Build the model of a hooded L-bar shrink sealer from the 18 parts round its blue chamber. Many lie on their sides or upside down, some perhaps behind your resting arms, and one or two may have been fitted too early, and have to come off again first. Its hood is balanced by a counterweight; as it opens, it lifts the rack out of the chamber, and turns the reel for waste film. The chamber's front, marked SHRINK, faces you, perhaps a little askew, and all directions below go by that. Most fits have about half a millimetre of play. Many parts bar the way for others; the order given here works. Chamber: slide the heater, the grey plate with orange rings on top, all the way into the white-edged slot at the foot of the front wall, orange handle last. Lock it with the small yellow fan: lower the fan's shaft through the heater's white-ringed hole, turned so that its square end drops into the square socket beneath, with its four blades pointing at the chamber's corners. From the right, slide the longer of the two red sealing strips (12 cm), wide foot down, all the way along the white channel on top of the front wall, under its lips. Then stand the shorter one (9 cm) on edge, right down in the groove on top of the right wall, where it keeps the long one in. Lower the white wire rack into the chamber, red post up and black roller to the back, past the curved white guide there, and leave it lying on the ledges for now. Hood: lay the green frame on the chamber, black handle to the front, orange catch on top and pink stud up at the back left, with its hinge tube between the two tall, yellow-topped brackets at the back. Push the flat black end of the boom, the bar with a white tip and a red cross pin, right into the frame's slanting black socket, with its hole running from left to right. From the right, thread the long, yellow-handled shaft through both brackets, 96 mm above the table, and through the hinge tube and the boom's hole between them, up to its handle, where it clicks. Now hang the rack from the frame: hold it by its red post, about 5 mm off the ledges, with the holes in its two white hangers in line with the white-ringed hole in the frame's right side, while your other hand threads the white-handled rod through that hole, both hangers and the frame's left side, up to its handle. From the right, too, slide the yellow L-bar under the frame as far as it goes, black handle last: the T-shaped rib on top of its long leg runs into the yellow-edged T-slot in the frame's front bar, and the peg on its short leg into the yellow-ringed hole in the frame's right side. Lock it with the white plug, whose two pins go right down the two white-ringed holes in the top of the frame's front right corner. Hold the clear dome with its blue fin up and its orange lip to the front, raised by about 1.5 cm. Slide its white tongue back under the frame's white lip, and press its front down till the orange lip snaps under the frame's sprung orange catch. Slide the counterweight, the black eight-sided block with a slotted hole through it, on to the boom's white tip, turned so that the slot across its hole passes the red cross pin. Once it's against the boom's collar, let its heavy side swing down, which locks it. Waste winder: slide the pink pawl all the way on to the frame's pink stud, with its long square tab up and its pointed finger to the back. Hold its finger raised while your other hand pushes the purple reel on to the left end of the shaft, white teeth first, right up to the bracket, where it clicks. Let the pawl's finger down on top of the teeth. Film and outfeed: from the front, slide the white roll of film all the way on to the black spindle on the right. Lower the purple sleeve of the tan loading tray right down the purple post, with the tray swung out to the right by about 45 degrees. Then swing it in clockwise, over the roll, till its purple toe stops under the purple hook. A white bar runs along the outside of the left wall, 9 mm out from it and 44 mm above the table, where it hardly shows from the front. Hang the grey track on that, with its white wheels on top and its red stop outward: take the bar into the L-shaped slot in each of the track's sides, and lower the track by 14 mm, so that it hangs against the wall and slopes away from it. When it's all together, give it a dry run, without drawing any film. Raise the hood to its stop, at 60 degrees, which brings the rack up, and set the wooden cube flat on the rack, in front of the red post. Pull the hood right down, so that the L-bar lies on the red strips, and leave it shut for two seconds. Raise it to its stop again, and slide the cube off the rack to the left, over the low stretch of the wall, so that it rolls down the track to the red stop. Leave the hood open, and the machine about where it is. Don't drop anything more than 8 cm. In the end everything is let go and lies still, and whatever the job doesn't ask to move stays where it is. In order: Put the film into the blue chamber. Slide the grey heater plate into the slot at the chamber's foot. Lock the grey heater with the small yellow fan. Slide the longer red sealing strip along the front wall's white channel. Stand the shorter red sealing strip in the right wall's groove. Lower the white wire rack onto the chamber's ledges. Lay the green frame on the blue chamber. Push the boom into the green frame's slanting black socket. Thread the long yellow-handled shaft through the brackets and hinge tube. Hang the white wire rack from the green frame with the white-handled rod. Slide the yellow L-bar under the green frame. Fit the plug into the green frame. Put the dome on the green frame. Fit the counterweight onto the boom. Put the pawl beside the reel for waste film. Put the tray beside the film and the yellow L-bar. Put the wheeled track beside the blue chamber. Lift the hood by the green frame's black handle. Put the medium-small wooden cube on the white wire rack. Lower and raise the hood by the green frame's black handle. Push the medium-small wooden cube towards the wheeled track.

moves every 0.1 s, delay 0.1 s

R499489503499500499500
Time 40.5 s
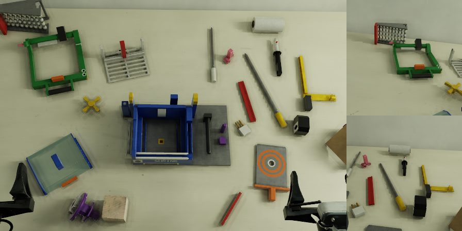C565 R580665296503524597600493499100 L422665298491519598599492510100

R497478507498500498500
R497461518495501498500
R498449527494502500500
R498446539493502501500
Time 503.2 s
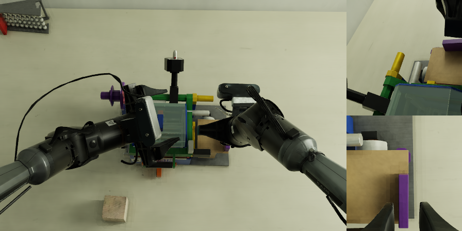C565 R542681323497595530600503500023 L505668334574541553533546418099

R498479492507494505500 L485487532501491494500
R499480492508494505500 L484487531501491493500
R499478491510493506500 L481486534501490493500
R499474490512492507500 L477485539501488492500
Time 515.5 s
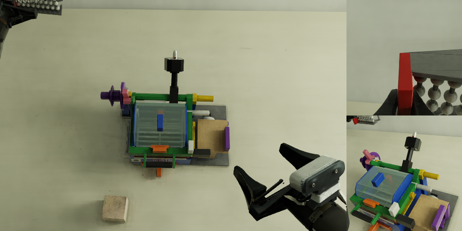C565 R544646298449542575586522545099 L405676411492535593599497510009

R491500502490502507500 L529492486493501497491
R492501503490502507500 L531494484493501496491
R491501503490502507500 L533497480492502497491
R489500503489503508500 L537497477490502496491
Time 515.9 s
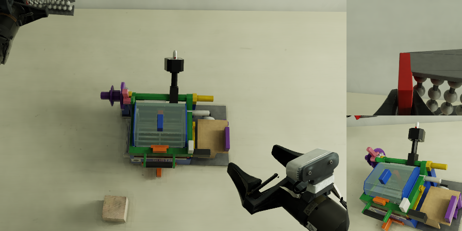C565 R541647298448547571585535540099 L416672407495541591599493508009

R490498503492502507500 L530499481492501497491
R491498504491503507500 L528500479491502497491
R489499503490503508500 L529501474490502496491
R488500504488503509500 L532503469490500497491
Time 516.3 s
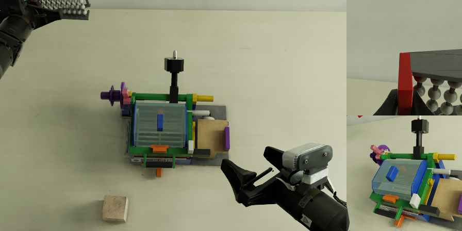C565 R538647299446549568583544535099 L424670401498546589599490507009

R492500503492503506500 L524503478492500498491
R496499502495502504500 L512504487495500500491
R499499502 L503506494497499500491
R499499502 L498507495497499500491
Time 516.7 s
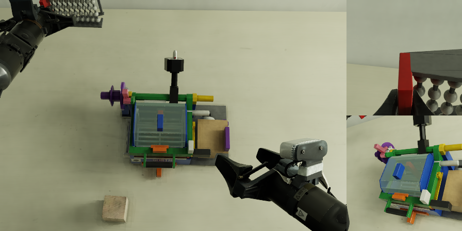C565 R537648299445551566581550529099 L431669396500550587599489506009

R499499502 L498507496497499500491
R499499502 L498507496497499501491
L498505497
L499503498
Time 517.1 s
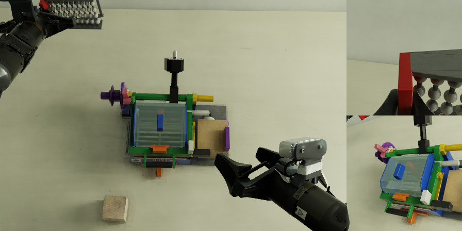C565 R536647300445551566581550529099 L431670396499551586599490508009

hold
hold
hold
R497500501497501502500 L509495492498501498491
